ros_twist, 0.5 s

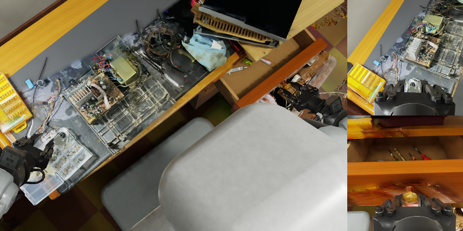R 142 -492 -100, 75 0 -67, 0 -100 0, 33. L 399 197 202, 34 -39 -86, -87 -47 -13, 31. Camera 97 18 1266, 14 -11 -98, -61 -80 0

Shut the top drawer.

right_twist: {linear: {x: 0.060, y: 0.000, z: -0.001}, angular: {x: 0.00, y: 0.00, z: 0.00}}
right_gripper: {position: 0.000}
left_twist: {linear: {x: 0.000, y: 0.000, z: 0.000}, angular: {x: 0.00, y: 0.00, z: 0.00}}
left_gripper: {position: 0.032}
